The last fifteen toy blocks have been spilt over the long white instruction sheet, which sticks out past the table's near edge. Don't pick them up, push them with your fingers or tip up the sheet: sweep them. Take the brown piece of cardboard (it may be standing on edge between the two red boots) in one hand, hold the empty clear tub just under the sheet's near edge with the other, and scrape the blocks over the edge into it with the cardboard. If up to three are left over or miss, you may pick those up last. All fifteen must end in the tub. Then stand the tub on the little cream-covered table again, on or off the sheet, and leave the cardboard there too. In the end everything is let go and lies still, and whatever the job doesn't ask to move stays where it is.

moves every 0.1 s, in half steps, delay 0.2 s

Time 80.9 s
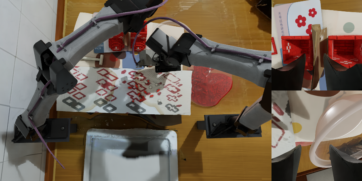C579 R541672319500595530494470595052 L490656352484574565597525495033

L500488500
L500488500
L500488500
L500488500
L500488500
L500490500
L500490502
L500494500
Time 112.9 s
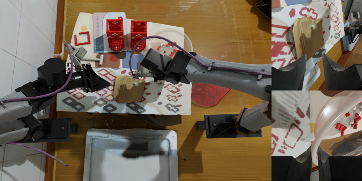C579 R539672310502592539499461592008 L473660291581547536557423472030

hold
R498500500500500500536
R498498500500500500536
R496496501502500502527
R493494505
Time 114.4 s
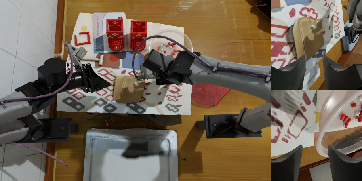C579 R542667305506593536497464593048 L473660291581547536557423472030

R503432456507502508500
R505440456507502508500
R507446458507504506500
R503464476507504506500
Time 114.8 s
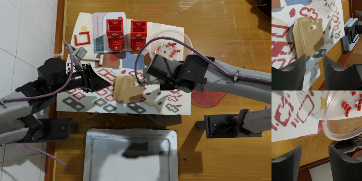C579 R544658298504593536496464593049 L473660291581547536557423472030

R497478493507504504500
R495486503505504503500
R495488503506502501500
R495488503
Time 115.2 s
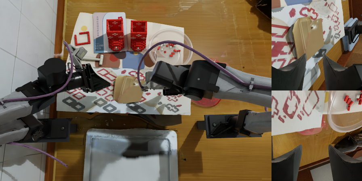C579 R545654294502593537498464593049 L473660291581547536557423472030

R495488503
R495488503
R493490503
R496492501
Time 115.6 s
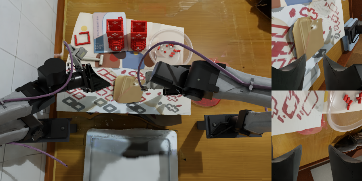C579 R545654294503593538498462593049 L473660291581547536557423472030

R498496500
hold
hold
hold
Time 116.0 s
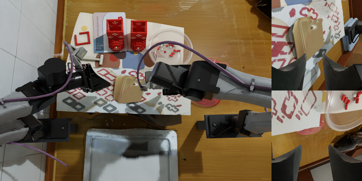C579 R545653294502592539498461592049 L473660291581547536557423472030

hold
hold
hold
hold
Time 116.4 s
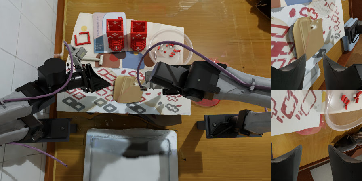C579 R545653294502592539498461592049 L473660291581547536557423472030

hold
hold
hold
hold
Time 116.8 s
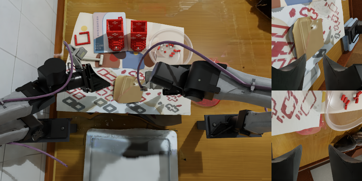C579 R545653294502592539498461592049 L473660291581547536557423472030

hold
hold
hold
hold
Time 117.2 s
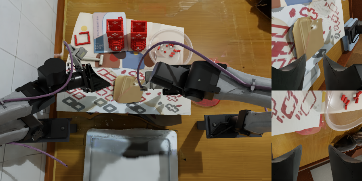C579 R545653294502592539498461592049 L473660291581547536557423472030

done
